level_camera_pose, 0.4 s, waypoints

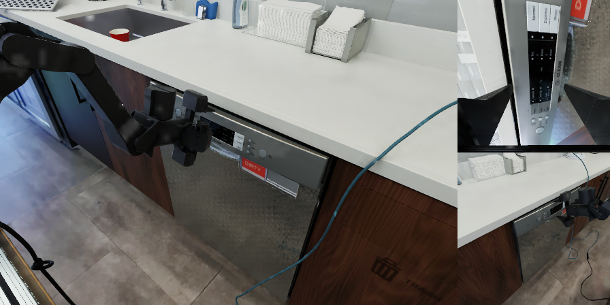R -54 415 623, 59 37 72, -23 93 -28, 86. Camera 332, 1 63 78, 100 -1 0
R487604406559537572477593472086

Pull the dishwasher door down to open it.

R480610398556547568471588463086
